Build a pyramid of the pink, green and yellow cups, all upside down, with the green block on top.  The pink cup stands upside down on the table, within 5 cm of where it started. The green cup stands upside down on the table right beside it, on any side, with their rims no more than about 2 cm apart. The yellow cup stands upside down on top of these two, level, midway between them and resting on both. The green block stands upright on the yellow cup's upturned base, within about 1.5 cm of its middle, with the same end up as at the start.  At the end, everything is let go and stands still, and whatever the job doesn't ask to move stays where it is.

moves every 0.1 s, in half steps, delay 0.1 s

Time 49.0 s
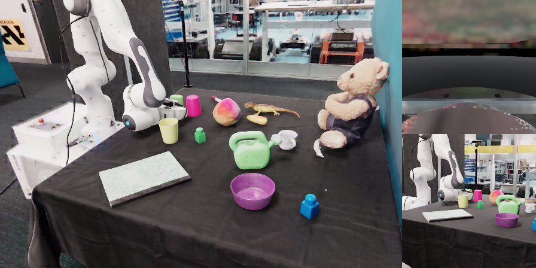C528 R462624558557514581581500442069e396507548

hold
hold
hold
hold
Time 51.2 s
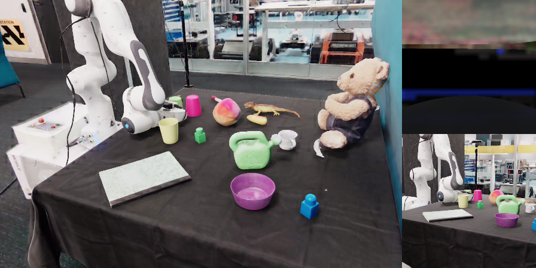C528 R462625557558513580581500442069e398508547

R498504502
R498504502
R498504502
R498504502
R498504502
R498504502
R498504502
R498504502
R498500502500500500514
R498498502500500500511
R500494500500500500506
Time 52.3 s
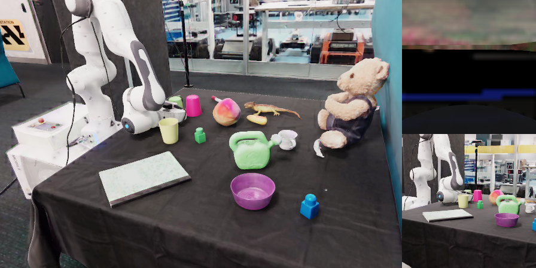C528 R461627557557514581581501442078e399508547

R504488500
R503480492
R499476486
R492470475
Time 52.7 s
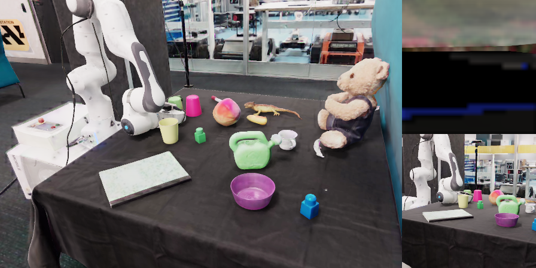C528 R460628557557515581582502443079e400509546

R489464467
R485444461501504494500
R484424458503504494500
R486390455505504494500
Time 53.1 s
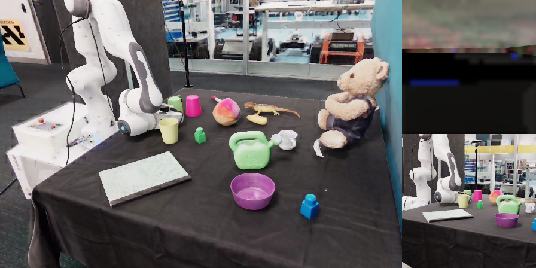C528 R456627552556517581582500443079e396508546

R488366455506504495500
R490352431508512495500
R492348409509520493500
R491376399511526491500
